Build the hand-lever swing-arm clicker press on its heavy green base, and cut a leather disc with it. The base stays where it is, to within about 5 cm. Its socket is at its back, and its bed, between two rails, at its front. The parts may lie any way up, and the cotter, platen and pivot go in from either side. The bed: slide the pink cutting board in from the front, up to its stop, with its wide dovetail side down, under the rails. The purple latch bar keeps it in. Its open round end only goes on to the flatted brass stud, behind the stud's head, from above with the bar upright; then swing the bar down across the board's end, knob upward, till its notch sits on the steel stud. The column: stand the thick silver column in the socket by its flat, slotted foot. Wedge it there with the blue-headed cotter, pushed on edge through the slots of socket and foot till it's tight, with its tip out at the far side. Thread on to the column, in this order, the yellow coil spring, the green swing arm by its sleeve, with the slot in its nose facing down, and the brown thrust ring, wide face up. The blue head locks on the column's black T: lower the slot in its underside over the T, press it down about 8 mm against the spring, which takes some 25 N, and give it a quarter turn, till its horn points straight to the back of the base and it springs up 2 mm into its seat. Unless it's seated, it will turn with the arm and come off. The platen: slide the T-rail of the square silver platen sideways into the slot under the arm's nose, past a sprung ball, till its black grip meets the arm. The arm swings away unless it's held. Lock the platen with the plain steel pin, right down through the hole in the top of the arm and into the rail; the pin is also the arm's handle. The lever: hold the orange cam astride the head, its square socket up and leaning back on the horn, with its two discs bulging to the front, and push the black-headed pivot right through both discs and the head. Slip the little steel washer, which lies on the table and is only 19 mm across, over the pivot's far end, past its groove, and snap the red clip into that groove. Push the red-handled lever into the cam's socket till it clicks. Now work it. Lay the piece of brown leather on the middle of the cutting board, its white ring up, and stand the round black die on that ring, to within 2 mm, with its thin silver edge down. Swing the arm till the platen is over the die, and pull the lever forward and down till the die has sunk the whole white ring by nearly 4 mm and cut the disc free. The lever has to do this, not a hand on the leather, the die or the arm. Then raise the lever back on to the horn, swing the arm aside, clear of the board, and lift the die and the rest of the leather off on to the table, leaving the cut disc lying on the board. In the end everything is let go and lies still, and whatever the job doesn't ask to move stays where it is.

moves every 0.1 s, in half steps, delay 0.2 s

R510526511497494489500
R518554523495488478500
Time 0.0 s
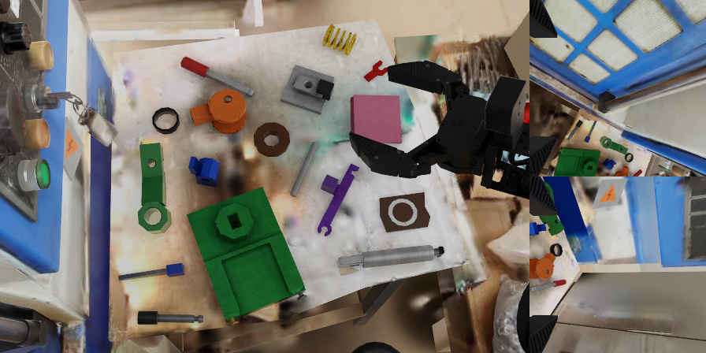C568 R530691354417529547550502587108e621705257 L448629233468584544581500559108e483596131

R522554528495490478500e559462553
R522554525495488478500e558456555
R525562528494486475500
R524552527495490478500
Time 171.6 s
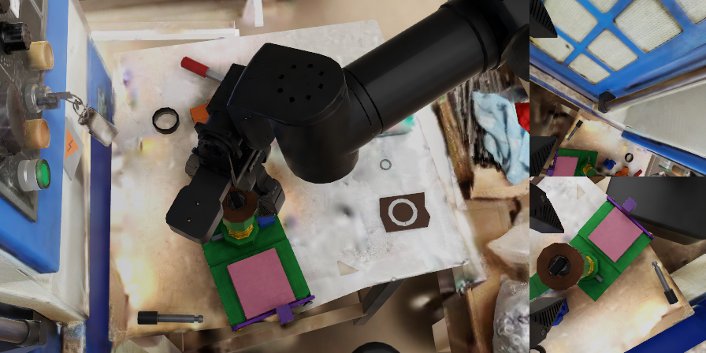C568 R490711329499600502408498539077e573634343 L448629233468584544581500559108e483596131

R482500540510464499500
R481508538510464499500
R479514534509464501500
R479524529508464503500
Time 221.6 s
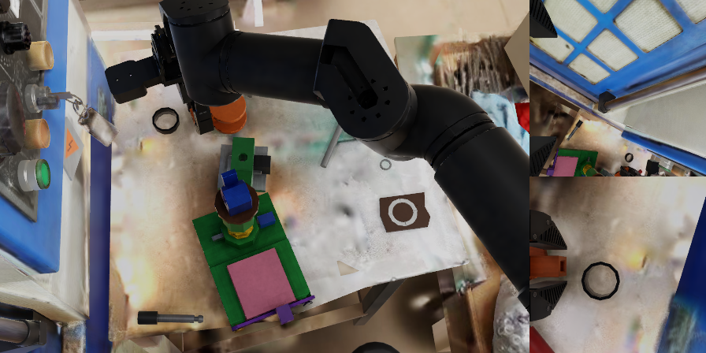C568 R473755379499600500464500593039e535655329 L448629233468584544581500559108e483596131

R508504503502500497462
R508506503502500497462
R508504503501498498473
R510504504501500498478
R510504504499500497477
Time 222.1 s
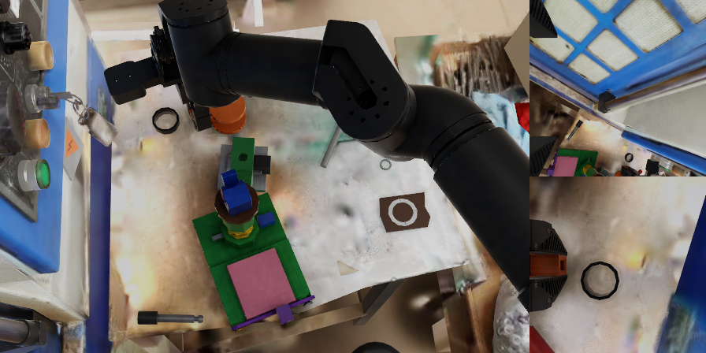C568 R473755379499600500464500593024e535655329 L448629233468584544581500559108e483596131

R508504503499500497477
R508506503
R510506504
R510504504
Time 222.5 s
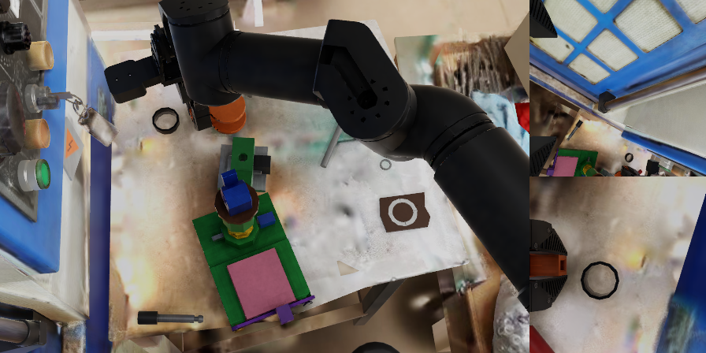C568 R473755379499600499464500593024e535655329 L448629233468584544581500559108e483596131

R510504504
R510504504
R510504504
R510504504
R508504503
R506504501
R506504501
R506504501
R506504501
R506504501
R506504501
R506504501
R506504501
R504504500
R504504500
R504502500
R504502500
R504502500
R503502499
R503502499
hold
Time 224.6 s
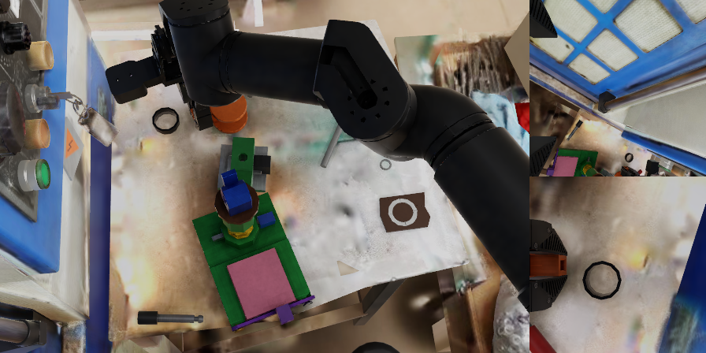C568 R474755379500600500464500593024e537653330 L448629233468584544581500559108e483596131

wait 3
R503468499
R502434497
R498406492493498519490
R503400480486498534490
R514400478481502538490
R505400470480498539490
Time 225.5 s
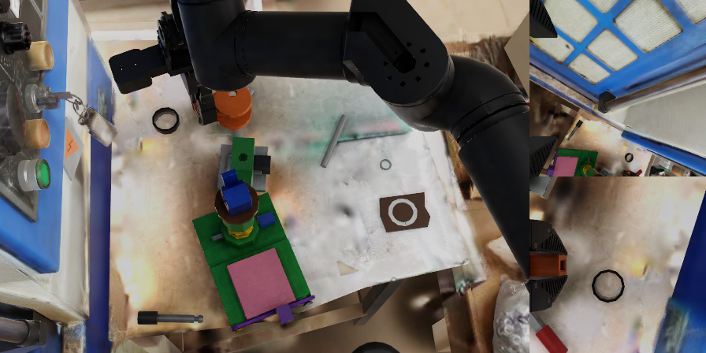C568 R478742377492600495464502593024e549646336 L448629233468584544581500559108e483596131

R504400472482498540490e627490523
R506400475482500540490e622502513
R506402468482500540490
R510406466482500540490
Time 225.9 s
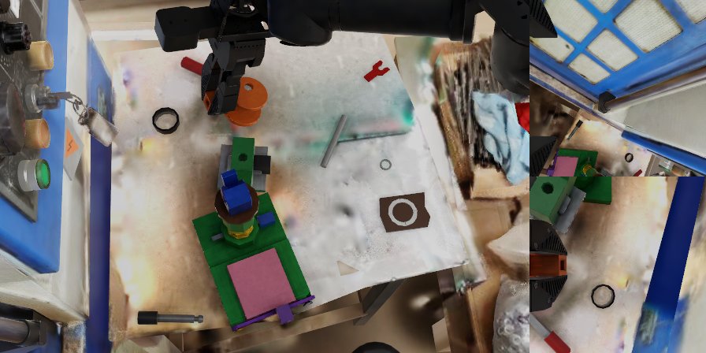C568 R482725371467592480463506593024e575641343 L448629233468584544581500559108e483596131

R508406465482500540490
R510406466483500539490
R511410460484500537490
R510410457484500540490
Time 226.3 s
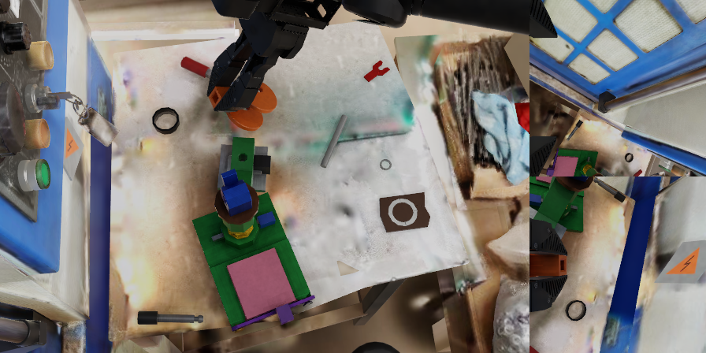C568 R485709362445577468461510591024e596642341 L448629233468584544581500559108e483596131

R511412453484500540490
R513416449484502537490
R512422446482502536490
R512426444482502536490
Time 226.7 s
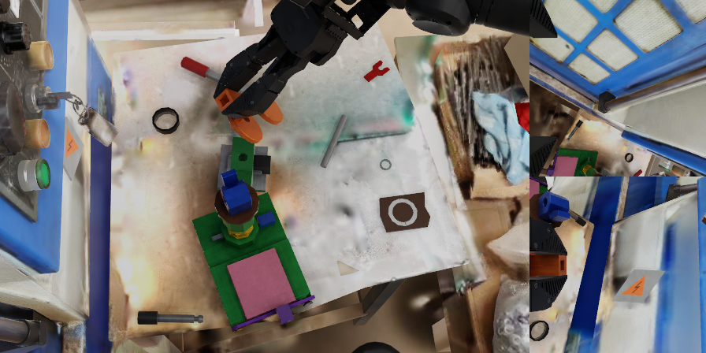C568 R489694352427555459459512590024e612644336 L448629233468584544581500559108e483596131

R511440445482506536490
R508456446482506533490
R507482467488504519490
R500498469488506519490
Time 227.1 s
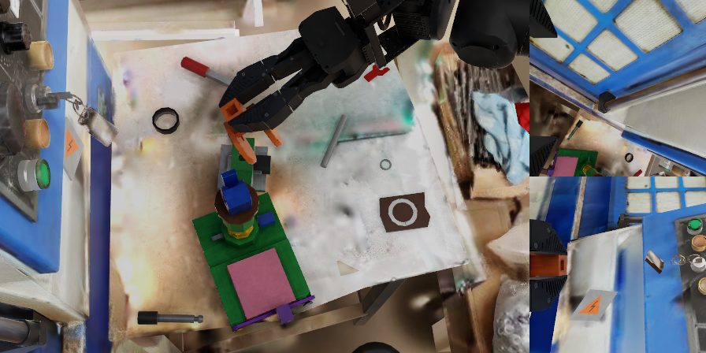C568 R491681340415529456458513590024e623646330 L448629233468584544581500559108e483596131

R493498465485510524490
R498510466485508517490
R496510476490506512490
R493510484493506512490
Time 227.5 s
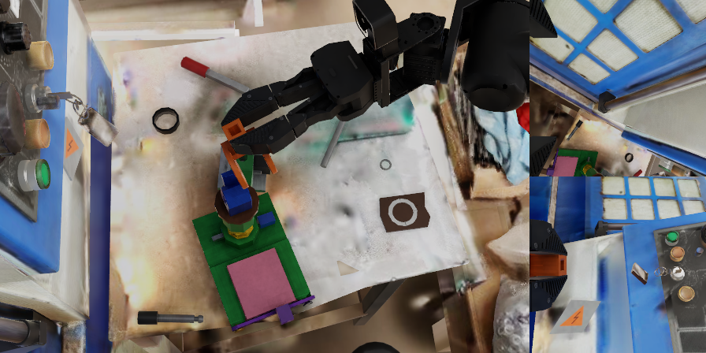C568 R491682334410514459461517591024e626647327 L448629233468584544581500559108e483596131

R493512484492504509490
R494508487494504506490
R495504490496504507490
R495500490496502507490
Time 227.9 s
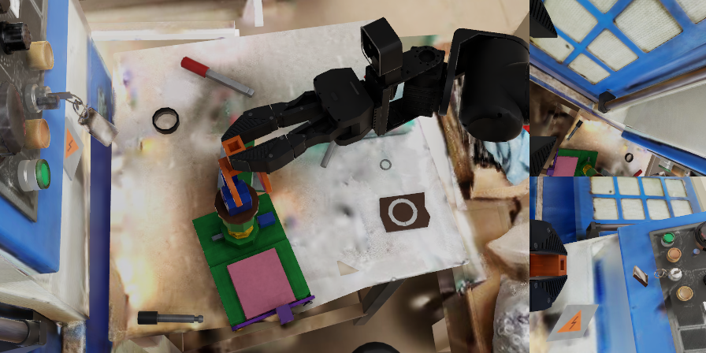C568 R490685331408506462464519591024e625648327 L448629233468584544581500559108e483596131

R495504490496502507490
R494502491496504507490
R496502495
R497496498
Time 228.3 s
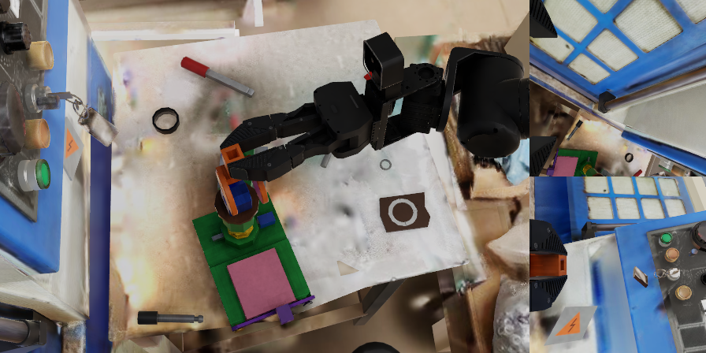C568 R489686329407501464465521591024e624649328 L448629233468584544581500559108e483596131

R494492501
R496492502
R496492502
R496492502
R498492503
R498492503
R496492502
R496492502
R498492503
R498492503
R496492502
R496492502
R496492502502500504490
R496492502501498506490
R495494504
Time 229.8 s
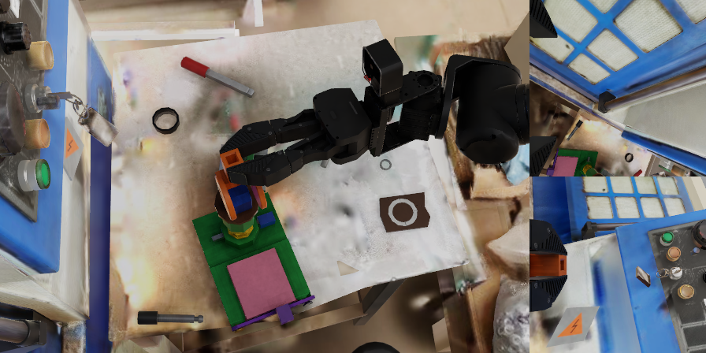C568 R489687328407500464465521591024e623650329 L448629233468584544581500559108e483596131

R495494504502498504490
R495492504
R495494504
R498494503
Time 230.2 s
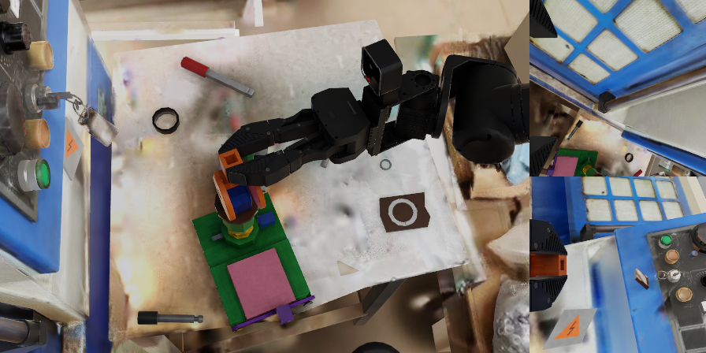C568 R489687328407499463463520591024e622650329 L448629233468584544581500559108e483596131

R498492503
R498492503
R498492503
R498492503
R498492503
R498492503
R498494503
R499496502
R499496502
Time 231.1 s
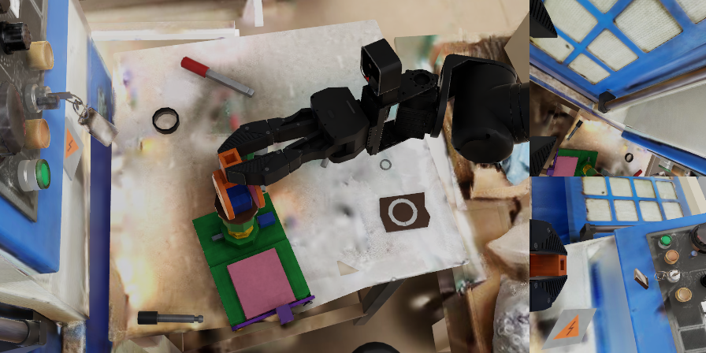C568 R489686328407499463463520591024e622650330 L448629233468584544581500559108e483596131

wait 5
R497498501
hold
R498504499
R499510502
R500514500
R501518498
R502520497
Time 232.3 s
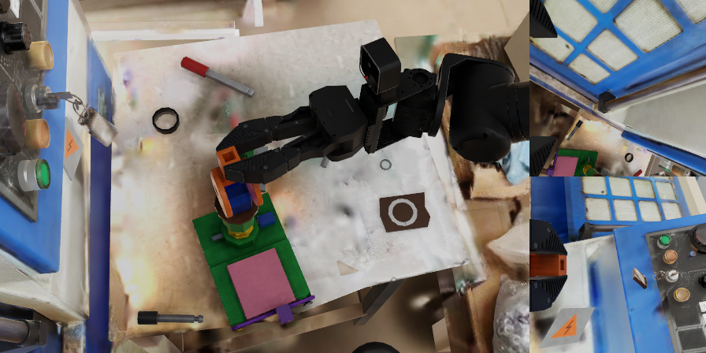C568 R488687329407498463463519591024e621651330 L448629233468584544581500559108e483596131

R502520497
R502520497
R502516497
R502508497
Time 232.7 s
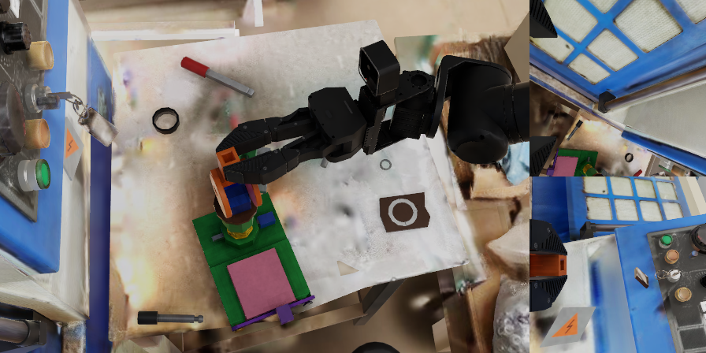C568 R488688329407498463463519591024e620651331 L448629233468584544581500559108e483596131

R502508497
R502508497
R502508497
R502508497
R502508497
R501506498
hold
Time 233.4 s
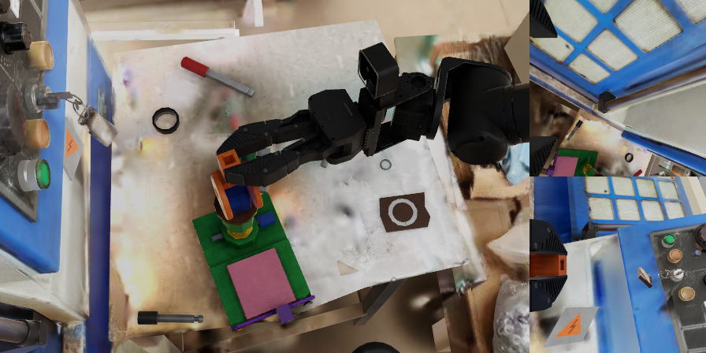C568 R488689329407498463463519591024e620651331 L448629233468584544581500559108e483596131

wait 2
R500514500498502499490
R500524500497504498490
R500520500
R500516500
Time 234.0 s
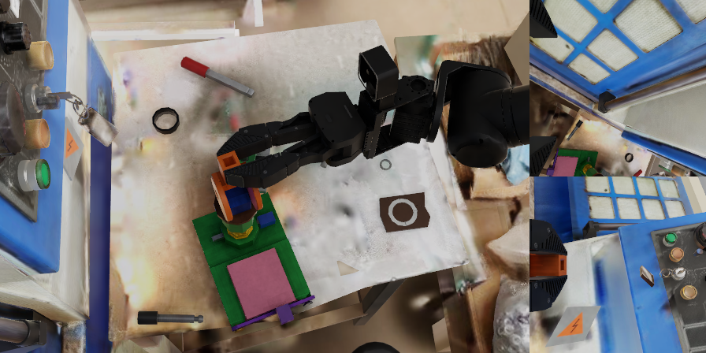C568 R488691329407498464464520591024e620652331 L448629233468584544581500559108e483596131

R499516502500502500490
R500520500
R500516500498502499490
R499512502
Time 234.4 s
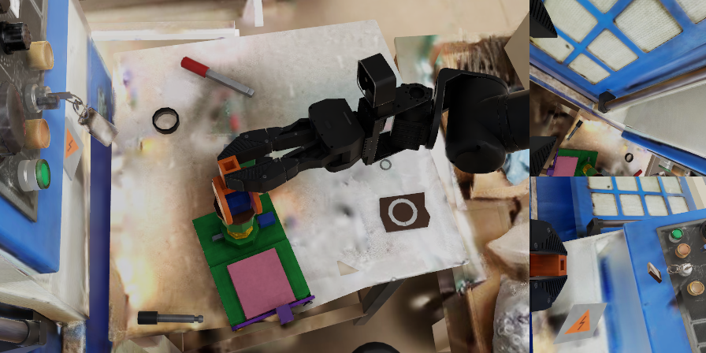C568 R488694329406498465465521591024e618653332 L448629233468584544581500559108e483596131

R499512502496500500490
R498512503494500499490
R499512502
R500506500
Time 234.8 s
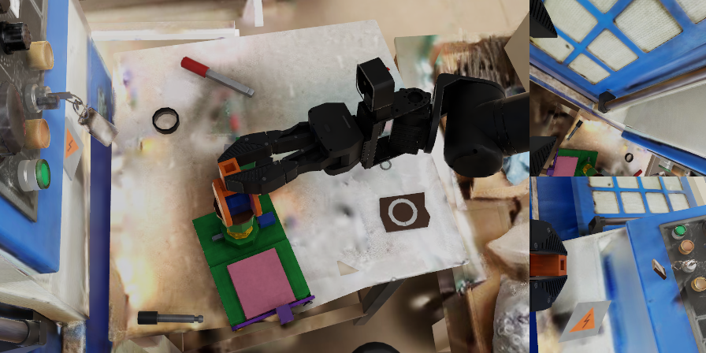C568 R488697329406498466466523591024e617654332 L448629233468584544581500559108e483596131

hold
hold
hold
R499502502498500499517
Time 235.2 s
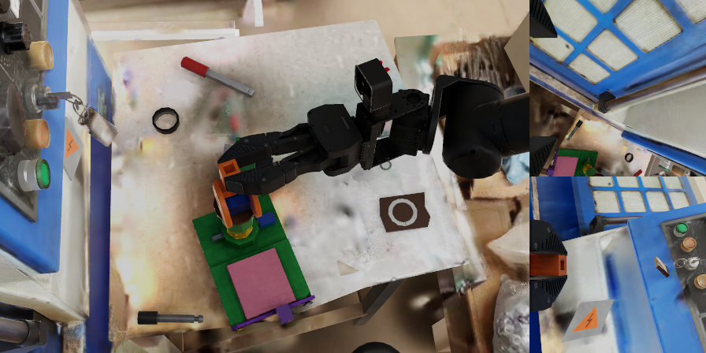C568 R488697329406498466466524591024e617654332 L448629233468584544581500559108e483596131

R499502502498500499517
R500500500500500500514
R500500500500500500506
hold
hold
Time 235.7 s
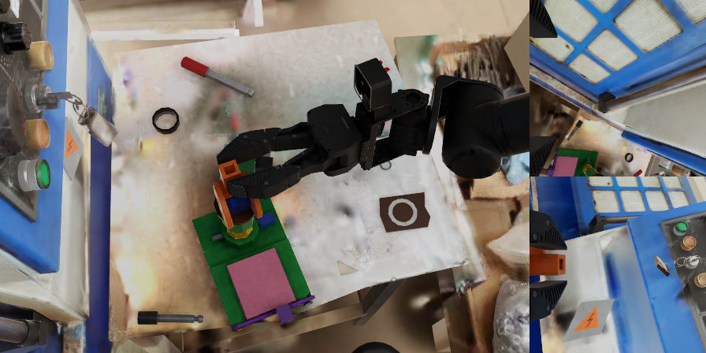C568 R488698329406498466466525591039e617654332 L448629233468584544581500559108e483596131

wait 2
R502500501
R506500501
R533500511
R559502523
R555504525
R542502508516496501500
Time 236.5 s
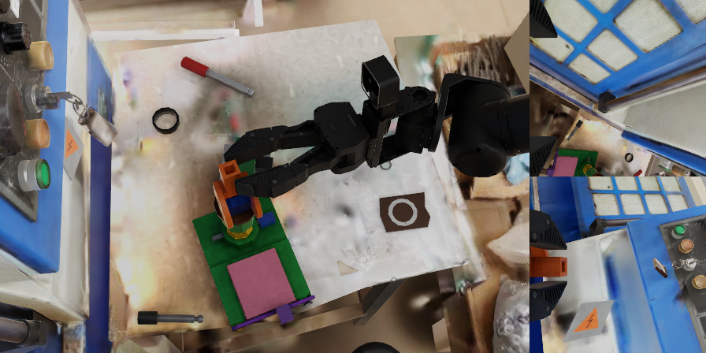C568 R494697331406498465465525591039e620653331 L448629233468584544581500559108e483596131

R536498492531488503500
R530496490536486503500
R525492490537486504500
R521486489536486506500
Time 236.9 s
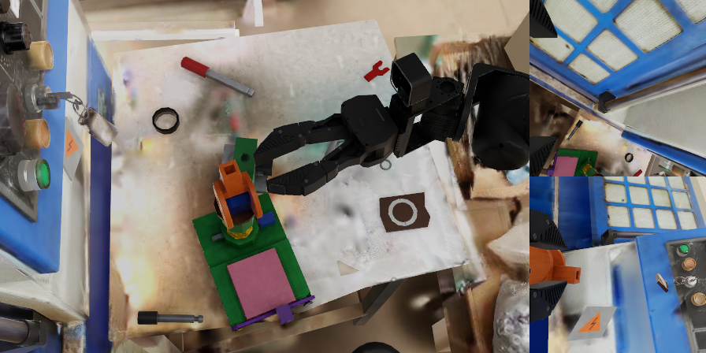C568 R502699329409504458459509591039e624651328 L448629233468584544581500559108e483596131

R518486490536486506500
R516486486536484506500
R512486484535484508500
R504488482535482508500
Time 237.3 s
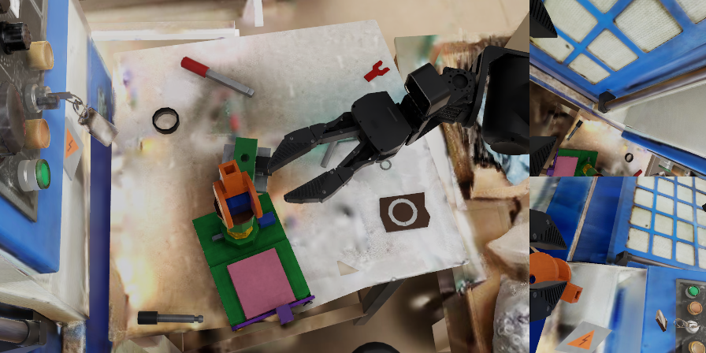C568 R506698325415513450448485584039e625650327 L448629233468584544581500559108e483596131

R500490481533480507500
R492488476532478509500
R486488473530476509500
R479490470528474508500
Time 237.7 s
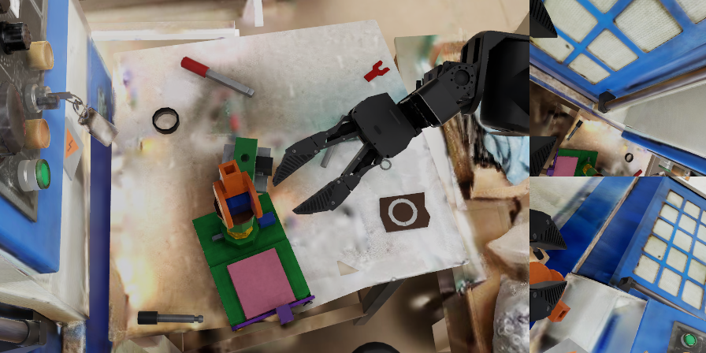C568 R507697320422522441438464569039e624650328 L448629233468584544581500559108e483596131

R475492468528472508500
R472492466527470510500
R468492468525472509500
R477492483516484505500
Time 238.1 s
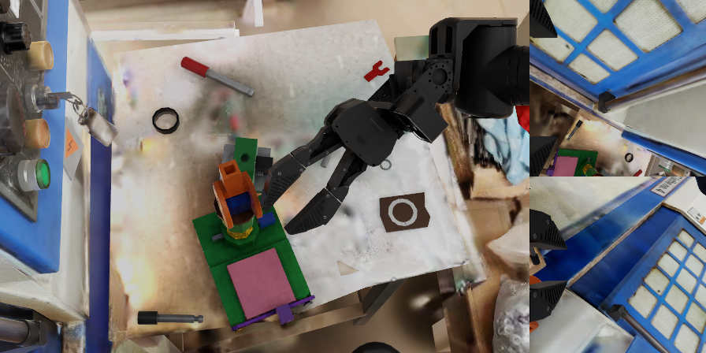C568 R504697312434531432428450547039e618650332 L448629233468584544581500559108e483596131

R481494486514486504500e479510511
R480502483518484504500e475512510
R477498481516484505500
R486498492510490504500
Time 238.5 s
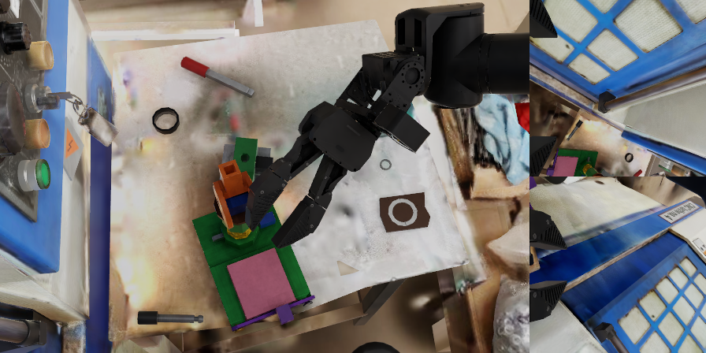C568 R499698307442537428424443531039e611651336 L448629233468584544581500559108e483596131

R486498496510492504500
R489498495511492505500
R487496494511492505500
R486496496511494505500
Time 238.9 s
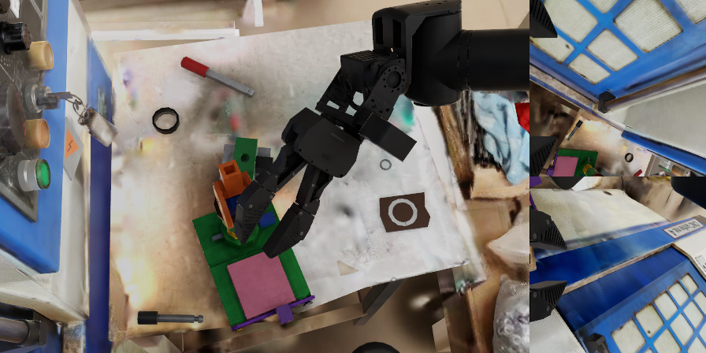C568 R497699305447542426423440521039e607652337 L448629233468584544581500559108e483596131

R487496494511494505500
R487496494510492504500
R489494495507494504500
R493494500
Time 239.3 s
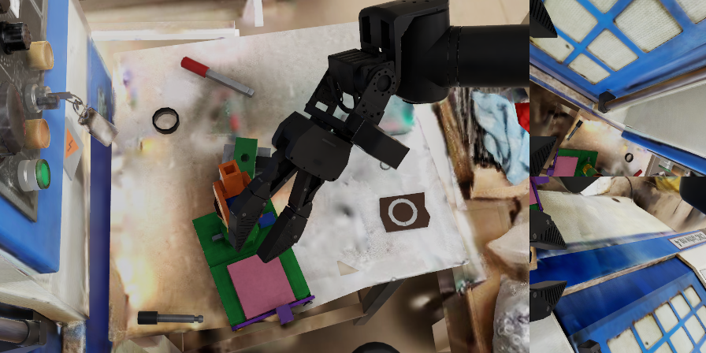C568 R496700303450546426423438514039e605652338 L448629233468584544581500559108e483596131

R495494504
R496494502
R496494502
R496492502
